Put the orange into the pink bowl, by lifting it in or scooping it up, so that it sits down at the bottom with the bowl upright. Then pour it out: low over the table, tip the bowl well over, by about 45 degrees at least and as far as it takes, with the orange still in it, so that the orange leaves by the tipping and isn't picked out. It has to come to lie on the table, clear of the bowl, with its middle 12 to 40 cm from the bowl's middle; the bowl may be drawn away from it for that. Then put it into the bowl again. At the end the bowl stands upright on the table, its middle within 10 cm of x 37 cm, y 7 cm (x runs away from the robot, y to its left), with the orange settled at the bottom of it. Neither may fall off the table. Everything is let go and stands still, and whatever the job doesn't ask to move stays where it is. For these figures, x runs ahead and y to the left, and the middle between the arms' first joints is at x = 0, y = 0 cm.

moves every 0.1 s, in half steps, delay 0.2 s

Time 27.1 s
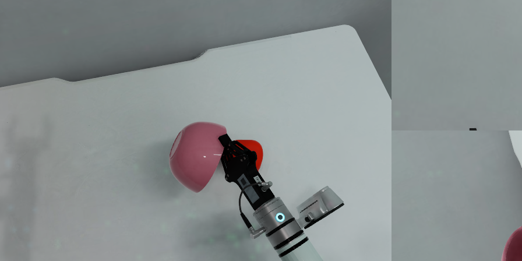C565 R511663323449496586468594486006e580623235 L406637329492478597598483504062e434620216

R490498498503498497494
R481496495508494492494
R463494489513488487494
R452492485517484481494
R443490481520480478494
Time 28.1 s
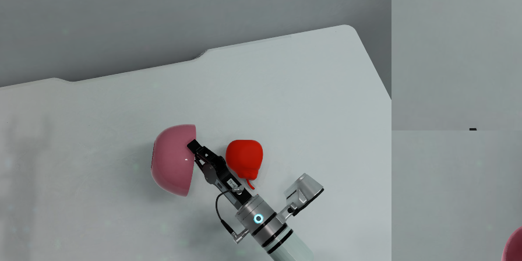C565 R496661319432494573495600504006e579623241 L406637329492478597598483504062e434620216

R454500477520480474494
R456502477522480474494
R464506477522480474494
R469506476522478474494
R473508475520478474494
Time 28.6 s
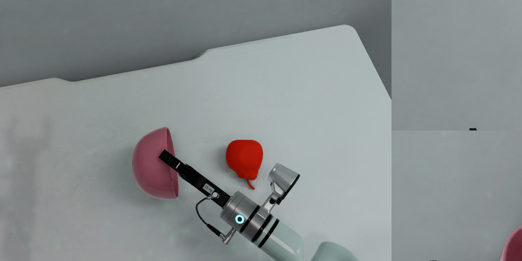C565 R484661313419498559516596524006e581622248 L406637329492478597598483504062e434620216

R473510475520480474494
R473512475522480474494
R475514476522478474494e510484535
R477514476520478474494e512484536
R479514477520480474494
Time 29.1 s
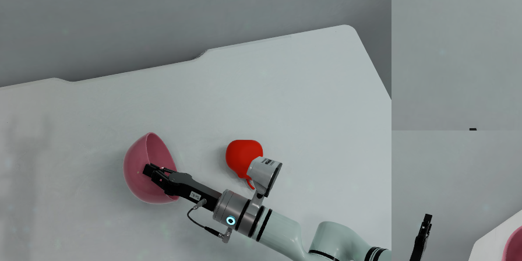C565 R477664307411508544531583547006e585619254 L406637329492478597598483504062e434620216

R479516477522480474494
R480516479522480474494
R482516479522478474494
R483518477522478474494
R485520478522480474494
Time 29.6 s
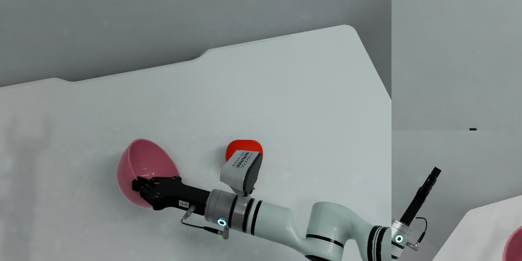C565 R472668302408523531538563567006e587615261 L406637329492478597598483504062e434620216

R485520478520480474494
R488520481520480474494
R488520481523478472494
R490522481523478472494
R490520483522480474494
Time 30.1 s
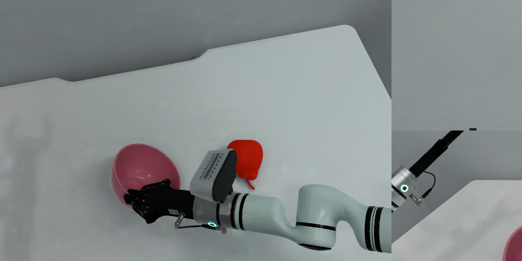C565 R468673297410540521537540584006e586612268 L406637329492478597598483504062e434620216

R491522484522480474494
R493520484522478474494
R493520486522478474494
R494520488524480475494
R498522489522480474494
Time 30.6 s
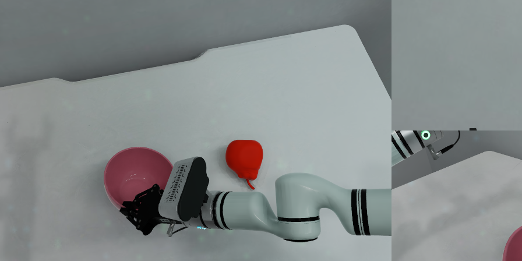C565 R466679293419556514527514595006e581608275 L406637329492478597598483504062e434620216

R497522487520482478494
R497514493514488485494
R499512494509492490494
R501512496506492491494
R501516496506492491494
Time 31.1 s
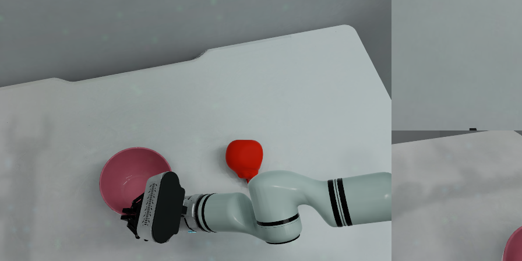C565 R466684291428568514515495599006e574604281 L406637329492478597598483504062e434620216

R500512498505494495494e493506496
R500512498503498497494e498512489
R502514500500502498494
R502510500500500498522
R500504500500500498522
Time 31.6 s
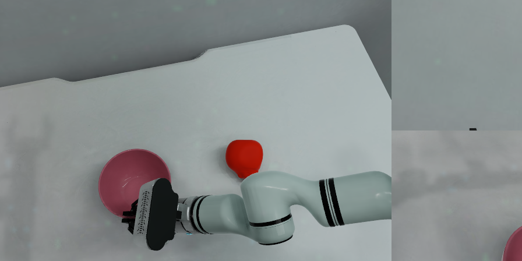C565 R466686291431571514510490599006e572604282 L406637329492478597598483504062e434620216

R500502498500498500518
hold
hold
R501502502
hold
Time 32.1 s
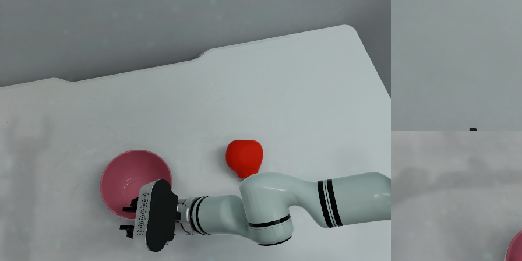C565 R466687290431571513509490599027e571604282 L406637329492478597598483504062e434620216

hold
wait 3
R506488499500504500500
R511474498499506498500
R523460499497514497500
R534454504495518497500
